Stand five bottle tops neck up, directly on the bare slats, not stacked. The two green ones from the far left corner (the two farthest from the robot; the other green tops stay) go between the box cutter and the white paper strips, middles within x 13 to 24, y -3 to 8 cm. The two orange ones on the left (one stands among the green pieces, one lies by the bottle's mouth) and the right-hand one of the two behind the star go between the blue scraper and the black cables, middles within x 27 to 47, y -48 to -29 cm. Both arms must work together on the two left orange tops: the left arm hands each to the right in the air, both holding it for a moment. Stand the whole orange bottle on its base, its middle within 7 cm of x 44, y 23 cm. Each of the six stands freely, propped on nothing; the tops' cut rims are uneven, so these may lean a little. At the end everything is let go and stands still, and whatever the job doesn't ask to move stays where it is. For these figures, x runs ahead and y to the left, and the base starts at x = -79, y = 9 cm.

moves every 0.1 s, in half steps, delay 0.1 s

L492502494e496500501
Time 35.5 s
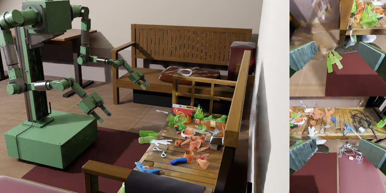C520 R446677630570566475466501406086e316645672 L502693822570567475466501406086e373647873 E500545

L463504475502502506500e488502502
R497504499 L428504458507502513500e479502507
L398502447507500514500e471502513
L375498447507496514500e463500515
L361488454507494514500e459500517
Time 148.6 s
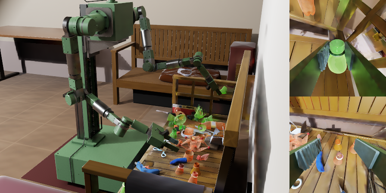C520 R542695586588548495494501400068e412644638 L627674737562575523490479597029e510636758 E500545

L532476544548526473500e466520524
L529468535552530472500e463520527
L524462519556536472500e458522531
L516458505562540470500e454520533
L506456485566542471500e452520533
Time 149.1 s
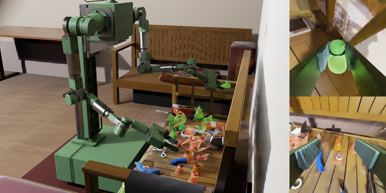C520 R542695585588548495494501400068e412644638 L636665745586541529505435576029e501641765 E500545

L493460467569544474500e452518533
L479466446572548475500e448516535
L464476426576550476500e447514537
L446492411576552476500e447512537
L430508399577554478500e445510538
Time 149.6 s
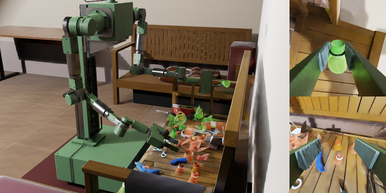C520 R542695585588548495494501400068e412644638 L631655730600505501505401514029e487645774 E500545

L413528394578552480500e447508537
L398544393577554478500e446506535
L385564400574554481500e446502535
L373578408574554481500e448500535
L365590419570552482500e448498535
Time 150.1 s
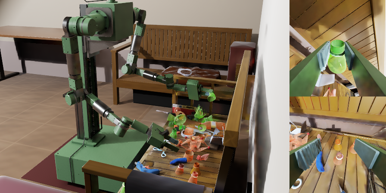C520 R542695585588548495494501400068e412644638 L604666702588503452474418448029e473647784 E500545

L360598436568550483500e452496533
L362600454563550485500e454496533
L366600472559548486500e458494531
L371596487553544488500e461494528
L377590498549542488500e462492526
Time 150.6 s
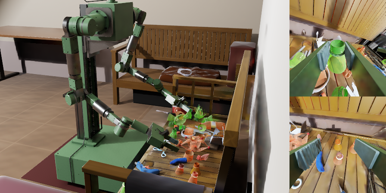C520 R542695585588548495494501400068e412644638 L567692688560529425435464434029e461646792 E500545

L393580509543536490500e467492522
L406570515537532492500e471492520
L421558516532528493500e476494517
L438546517524522496500e481494513
L456534515518516496500e487496511
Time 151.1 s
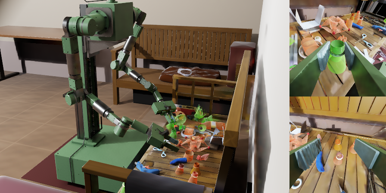C520 R542695585588548495494501400068e412644638 L542710690539552424414492449029e453644797 E500545

L475518508509508497500e492498507
L491506503e497498503
hold
hold
hold
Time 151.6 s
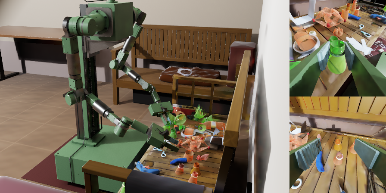C520 R542695585588548495494501400068e412644638 L537714692536556426411496454029e452643798 E500545

hold
L503512501499498503500
L503524501497496503500
L500528500497496503500
L502520499
L502516499
L500514500
